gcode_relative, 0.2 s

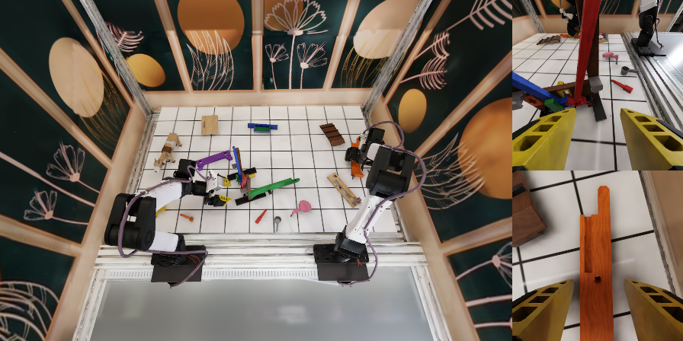R 427 -461 16, 46 -11 -88, -23 -97 0, 63. L 221 120 101, 5 -91 -42, -100 -6 0, 54. Camera -182 3 951, 51 1 -86, -1 -100 -1

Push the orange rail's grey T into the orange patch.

T1 G91 G1 X-0.1 Y-0.4 Z-1.1 A0.0 B0.2 C-0.3 S23.7
